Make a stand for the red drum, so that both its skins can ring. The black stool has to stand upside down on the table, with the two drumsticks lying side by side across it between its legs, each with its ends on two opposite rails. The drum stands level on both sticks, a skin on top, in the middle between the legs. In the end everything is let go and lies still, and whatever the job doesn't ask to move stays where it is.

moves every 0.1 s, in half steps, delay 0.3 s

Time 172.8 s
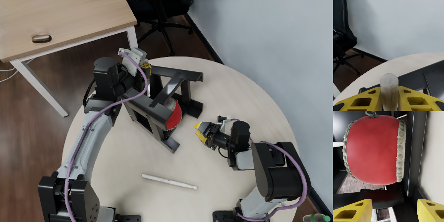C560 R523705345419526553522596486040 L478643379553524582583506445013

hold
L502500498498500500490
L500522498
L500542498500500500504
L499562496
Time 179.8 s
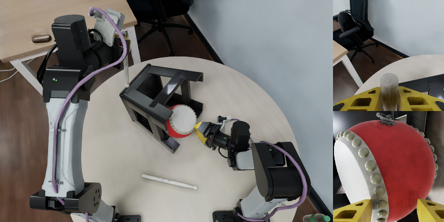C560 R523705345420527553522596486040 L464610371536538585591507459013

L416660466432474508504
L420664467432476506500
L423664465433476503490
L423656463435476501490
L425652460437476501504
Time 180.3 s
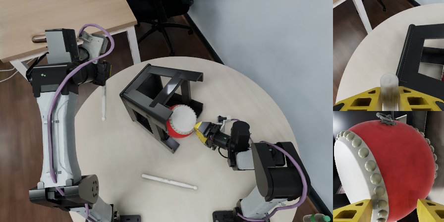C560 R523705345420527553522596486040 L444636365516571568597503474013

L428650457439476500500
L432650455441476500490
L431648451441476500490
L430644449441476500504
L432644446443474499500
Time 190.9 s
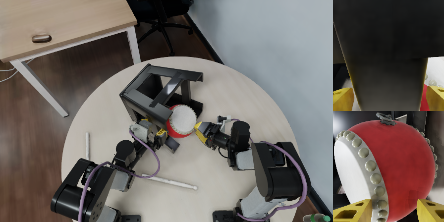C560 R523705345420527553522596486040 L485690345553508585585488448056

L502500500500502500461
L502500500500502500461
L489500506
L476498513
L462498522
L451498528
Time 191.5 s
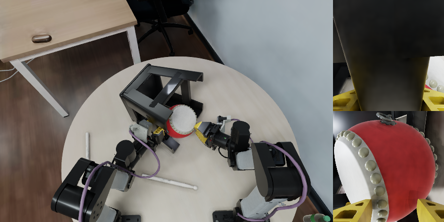C560 R523705345420526553522596486040 L485690346553508585585487448040

L440498535
L428498539501492504490
R512486498504498497500 L423498542501490504490
R521472494507498496500 L417498545501488504490
R524454499518492486505 L415498546503488504490
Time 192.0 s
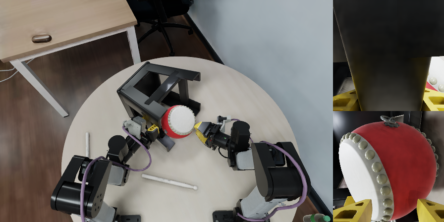C560 R523705345420527553522596486040 L480690349558508581581486443040

R520442506526486478505 L415496546503488504490
R508440517532478467509 L419496543503486504490
R502448520534472458507 L422498540503486504490
R492460520533468450510 L431498534503486504490
R487470517532466447507 L439498531503488504490
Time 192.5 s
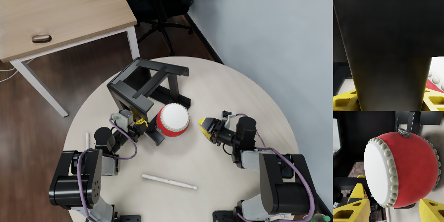C560 R527696347421526555529596497045 L468690356559508580580485442040

R476480511531464443510 L451500522501488504490
R469486506530464439507 L459500519501488504490
R460496502526462438508 L466500515501488504490
R458508502524460436505 L470500514501488504490
R453522499519460435500 L470500514501486504490
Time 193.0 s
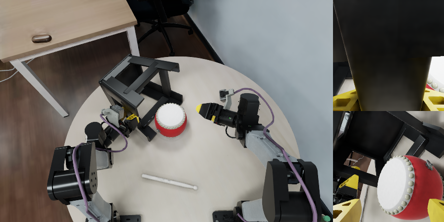C560 R526683356421535550554579530061 L460690360558508581581485443040

R450530494517458433500 L472500514501486504490
R447534488515458434500 L472500514501486504490
R448536486515456434500 L472500514501486504490
R450544484513456434500 L474500511501486504490
R452550483513456432500 L476500511503486504490
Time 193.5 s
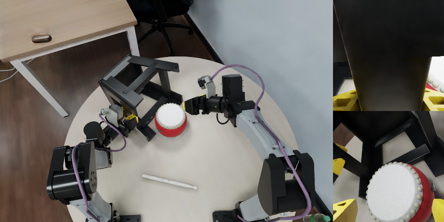C560 R514678361426554539566546560067 L460690360559508580580485442040

R458558482510458437500 L479500508503488504490
R464560483508458439500 L483500508503490504490
R478560484504466448500 L487500507503492504490
R487556484501472455500 L491500504503494504490
R496546482497480466500 L495500503
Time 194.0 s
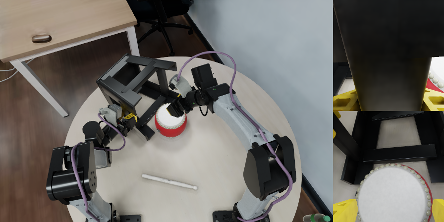C560 R500682361440574529556513582067 L458690361557508582582485445040

R501536484497486474500
R505524485494490483500
R505518487496494489500
R504514489494496493500
R502514487493498493500
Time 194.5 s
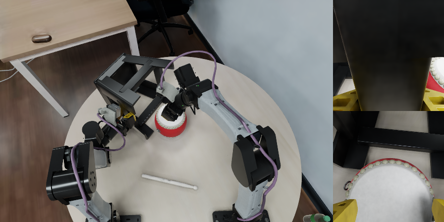C560 R496689361453585524544499590067 L457691362555508583583485447040

R502514487493498495500
R502512487493498495500
R500512488493498495500
R500508490495498497500
R499504494
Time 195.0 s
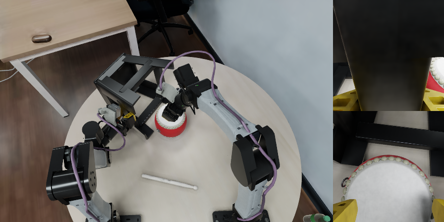C560 R497689361455586524543498590067 L457691362554508583583485447040

hold
hold
hold
hold
R478504511503500505500
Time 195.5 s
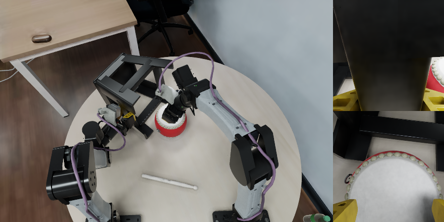C560 R496691359456587521542500591067 L456691362554508584584486447040

R455508521506500511500
R435512532507500515500
R426512539510500518500
R435516540510502518500
R444520534508504519500
R459526527505504515500
R469532520505502513500
R489532508502502510500
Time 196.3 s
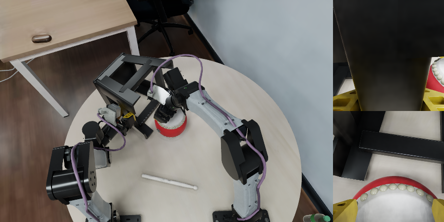C560 R487696363452585523541498591067 L456691362554508584584487447040

R504532497500502508500
R522524487497502505500
R539514482
R567514468495502497500
R593516457492502491500
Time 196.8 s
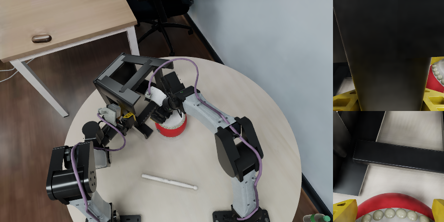C560 R483701365449582525541498591067 L456690362554508584584487447040

R612518451489504488500
R617522445487504486500
R617524442487502484500
R616524438487502484500
R615526434485502485500
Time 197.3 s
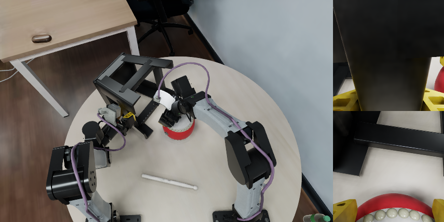C560 R493701361448582526541497591067 L456690362554508584584487447040

R615526432484500483500
R614526430484500483500
R614528426482500483500
R615528424482500483500
R615530422482500483500
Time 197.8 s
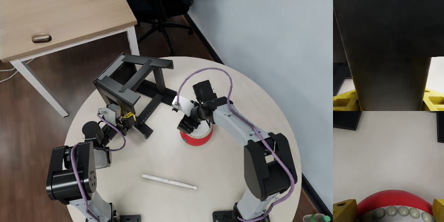C560 R512701354453585525542496591068 L456690362554508584584487447040

R612530420480500484500
R610532416480498484500
R600532418479498486500
R588530419481498488500
R567528429482498489500
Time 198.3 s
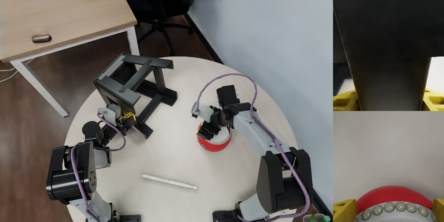C560 R531701347458587525542494590068 L456690362554508584584487447040

R550528435480498490500
R526518448480498492500
R508508458480500494500
R495490464480502494500
R486472472483504495500
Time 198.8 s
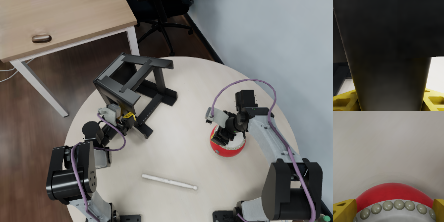C560 R543701341461589524541493591068 L456690362554508584584487447040

R482464481487504497500
R485464489492506500500
R461464477497504505500
R436460464502502508500
R404464448507498515489
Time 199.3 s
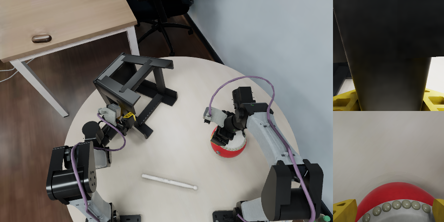C560 R541697339464591519539497592068 L456690362554508584584487447040

R393472438510498518489
R392504430506498521486
R388524433505500525491
R389538437506500527489
R390540439506502529493
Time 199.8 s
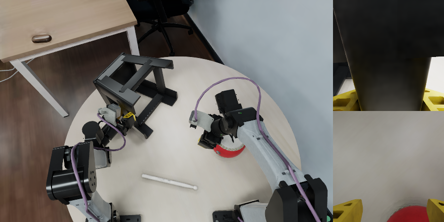C560 R525691331458589520533495594056 L456690362554508584584487447040

R390536443509502533500
R391534445509502535500
R393530446511502536500
R394526448511502536500
R408518458510504537500
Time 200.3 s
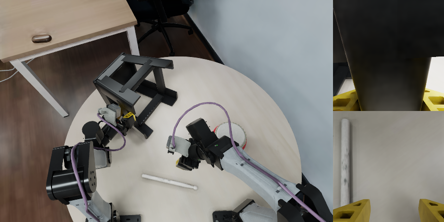C560 R504703313447584514524499597043 L456690362554508584584487447040

R420512467507506533500
R442502487506510527500
R457492499507510523500
R473486510506510519500
R486488509503510514500
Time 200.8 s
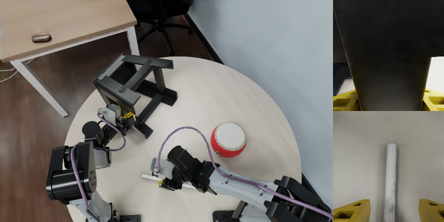C560 R487712298436576511517500599043 L456690362554508584584487447040

R493494507502508510500
R499498504502506508500
R500500502501504506500
R500500502499504506500
hold
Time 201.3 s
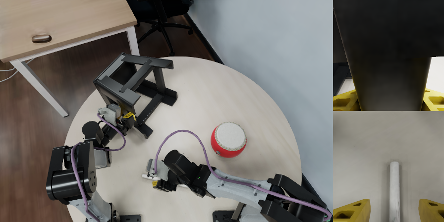C560 R483711298431571515520499598043 L456690362554508584584487447040

R498496502
R498496502
hold
hold
hold
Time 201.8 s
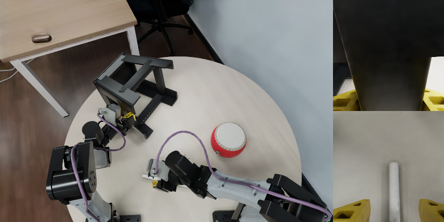C560 R483711298430569516521499598043 L456690362554508584584487447040

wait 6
L502476498
L502454498
L501428496499502494490
L505404495502506487490
L509386494499510474490
L513370493496514460490
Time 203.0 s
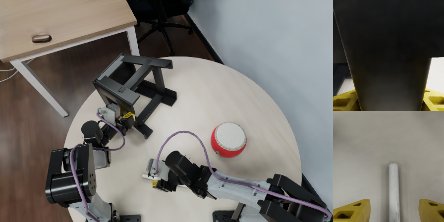C560 R483711299429569516522499598043 L456690361553510584585486449040

L518362488489518447490
L525360483485522438490
L532366479483528434490
L540370476482532432490
L543380473480534431490
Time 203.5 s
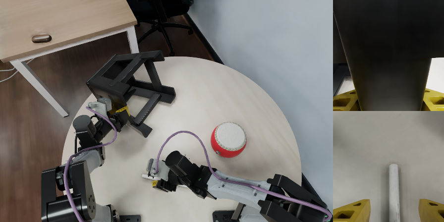C560 R483711299429569516522499598043 L451681361551514585583466456040

L545388470478534431490
L545400468476534431490
L545408468472536434490
L545422468470536435490
L545434468468536435490
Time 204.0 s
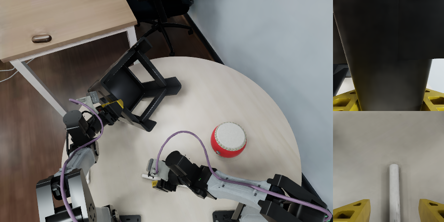C560 R483711298429569516521499598043 L449673361555511583563429468040

L545448470467536437490
L541458473467536439490
L538468476471532447490
L536474478476530454490
L540476478487530464490
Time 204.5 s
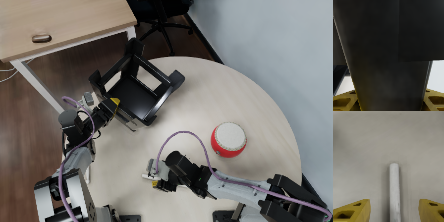C560 R483711298429569516521500598043 L450673358562510578530405489040

L542476477494530473490
L542474475502528481490
L542472475505528487490
L540468476508526490490
L540466476509526492490
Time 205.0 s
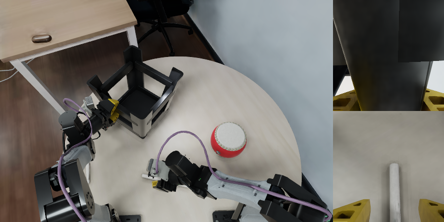C560 R483711298429569516521500598043 L449677358565510575508401506040

L540464476509526492490
L540464476509526492490
L540464476509526492490
L540464476509526492490
L536462478509522494490
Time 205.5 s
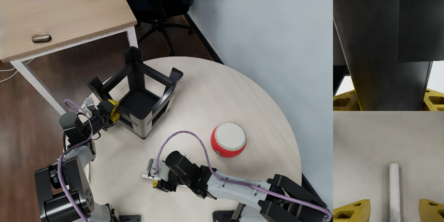C560 R483711298429569516521500598043 L449678358566509575506400506040

L527462484512518498490
L518464490512512500490
L507468494513506502490
L500474500511500502490
L496480503509498502490
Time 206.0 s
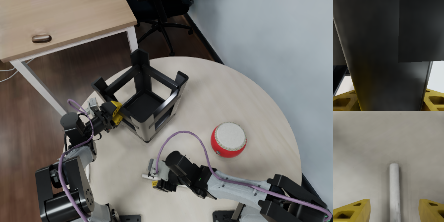C560 R483711298429569516521500598043 L453677355573507568502400508040

L495486505505496503490
L497490505
L495492505
L495498505
L495502507
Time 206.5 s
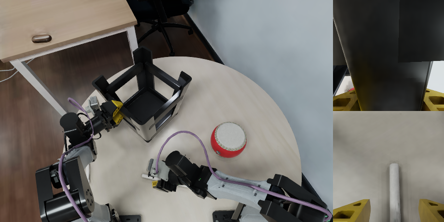C560 R483711298429569516521500598043 L454674355575504566502400503040

L495504507
L495502507
L497498505
hold
hold
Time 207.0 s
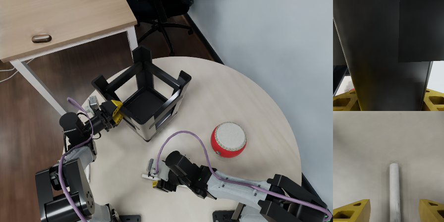C560 R483711298429569516521500598043 L454674355574504567502400503040

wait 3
L504514497502502498490
L505530495
L505542493503502495490
L506558491499502494490
L508566488494502493490
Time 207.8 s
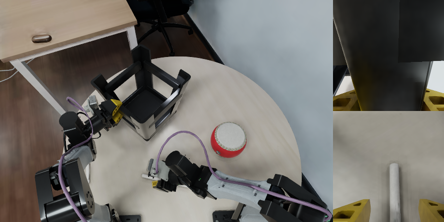C560 R483711298429569516521500598043 L454673355573504568503400502040

L508560488494502493490
L508552488497502495490
L506548489
L506544489
L507540486493502497490
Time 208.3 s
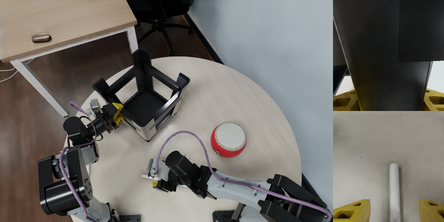C560 R483711298429569516521500598043 L454680356573502568502400501040

L505542487491500498514
L506542489491498498509
L504542489491498498508
L504550489485498495500
L502554489480498494500
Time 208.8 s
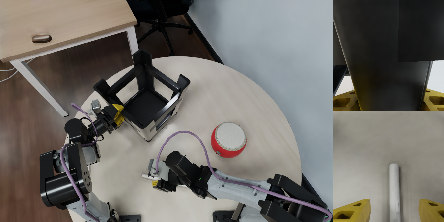C560 R483711298429569516521500598043 L454680356574499567502400497045

L504556489480498494500
L504554489478500492500
L503546493480500494523
L499532496485500495523
L500518498487500495524
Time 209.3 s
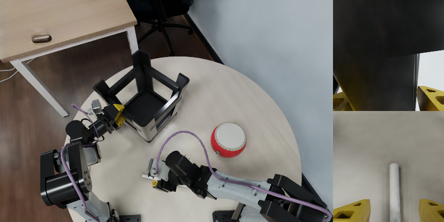C560 R483711298429569516521500598043 L455681355575499567503400495049

L500508498487500495513
L502498498491500496507
L502488498493500497500
L502486498
L500484498
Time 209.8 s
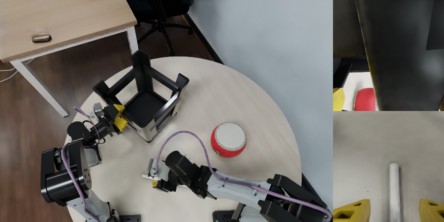C560 R483711298429569516521500598043 L455685354575501567502400500083

L500486500
L500488500
L500486500
L500486500
L500486500
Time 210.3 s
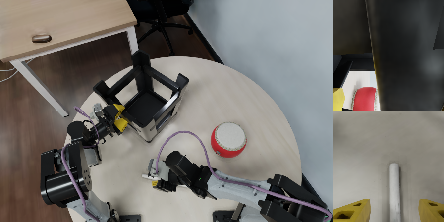C560 R483711298429569516521500598043 L455685354575502567501400502083

L500492502
L498496502
hold
hold
L500496502
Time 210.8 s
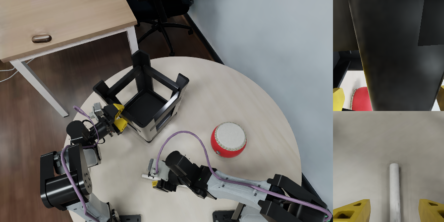C560 R483711298429569516521500598043 L455683354575502567501400502083

L500496502
L498496502
hold
hold
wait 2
L482500481
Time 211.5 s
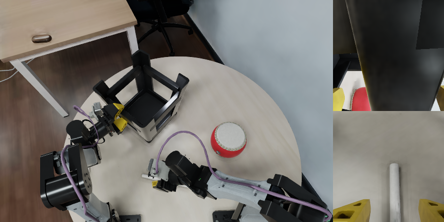C560 R483711298429569516521500598043 L455683354575502567501400502083

L462502463
L440508447499496504500
L435520434499496506500
L443538440502492518490
L447554450501488526490
L457570468500482541483
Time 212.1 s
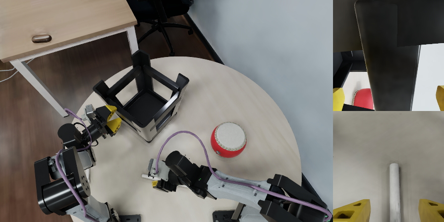C560 R483711298429569516521500598043 L447682351571502570502400501083

L459580480499478553489
L464586493492476563484
L459584500488476570489
L451574502483480575485
L449566500477484578491
